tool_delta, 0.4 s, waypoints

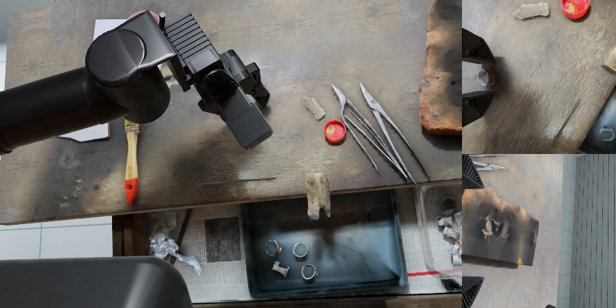R 152 724 213, -17 61 78, 98 3 19, 103. L -238 853 285, 1 100 0, -85 1 -52, 37. Camera 869, -30 93 22, 95 30 0

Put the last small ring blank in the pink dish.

L499499498500500500475
